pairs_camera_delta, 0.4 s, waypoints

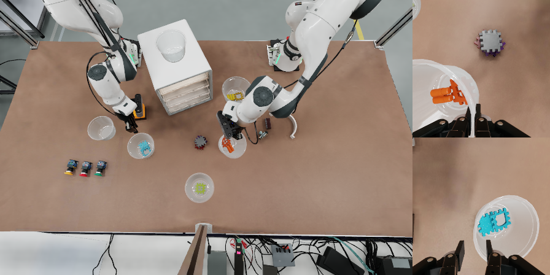R -365 -45 987, 9 55 83, 25 80 -55, 34. L 113 -28 949, -21 30 93, -36 -91 21, 7. Camera 1050, -2 -31 -95

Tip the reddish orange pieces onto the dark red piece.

R: rotation rx=+0.0 ry=-0.1 rz=-0.1 grip=+1 | L: position x=-60 y=-22 z=-2 rotation rx=+10.7 ry=-10.6 rz=+1.2 grip=-1
